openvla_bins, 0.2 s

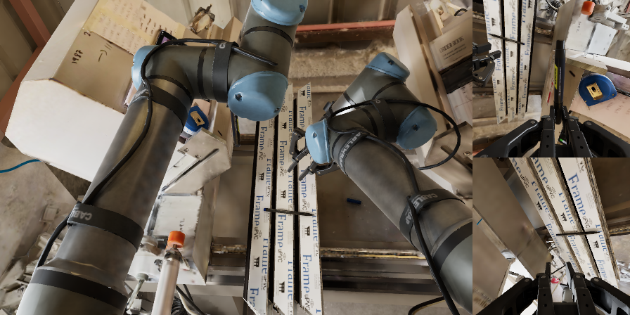R 145 33 908, -49 67 56, 80 60 -4, 28. L -5 -120 811, -23 33 92, -97 -5 -23, 15. Camera 1060, -13 -62 -78

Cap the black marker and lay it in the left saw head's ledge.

129 132 132 120 146 142 81 126 120 132 127 128 130 0
